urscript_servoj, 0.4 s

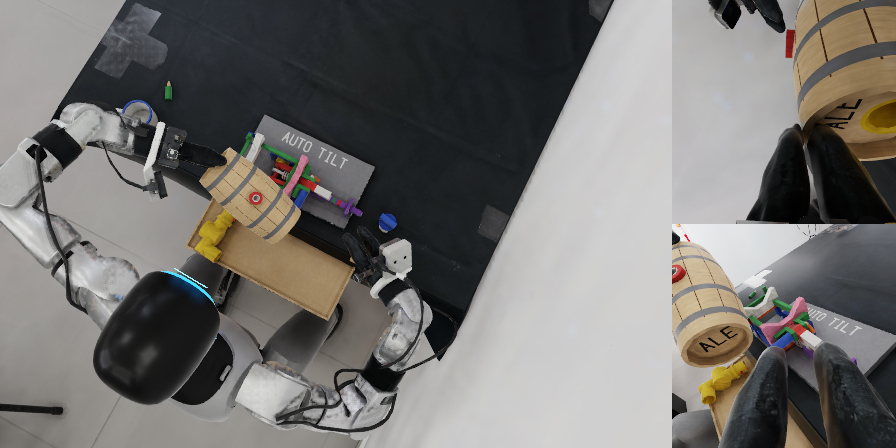R joints -12 -39 -17 -17 38 51 59, 276 -120 156, 45 86 -23, 78 -51 -36, 17. L joints -67 94 -71 5 37 -57 34, 259 131 223, 28 -90 -32, 4 35 -94, 6. Camera 101 -177 1220, 16 9 -98, 49 -87 0
servoj([-0.2165, -0.6731, -0.2952, -0.3041, 0.6589, 0.8957, 1.0299]) # right
rq_move(200) # right
servoj([-1.1668, 1.6468, -1.2393, 0.0855, 0.6435, -0.9974, 0.5877]) # left
rq_move(236) # left

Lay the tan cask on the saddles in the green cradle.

rq_move(198) # right
servoj([-1.0552, 1.4510, -1.2698, 0.3591, 0.6331, -0.9713, 0.8560]) # left
rq_move(255) # left
